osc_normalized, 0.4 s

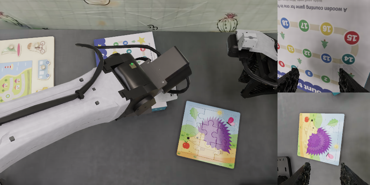R 234 -198 155, -28 40 -87, 91 -17 -37, 38. L 259 40 61, 36 7 -93, -92 -14 -36, 50. Camera 80 24 620, 29 -1 -96, -1 -100 0

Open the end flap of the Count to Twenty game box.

[-0.001, -0.002, -0.002, 0.000, 0.000, 0.000, 0.22, -0.110, -0.016, -0.068, -0.003, -0.015, 0.009, -0.06]
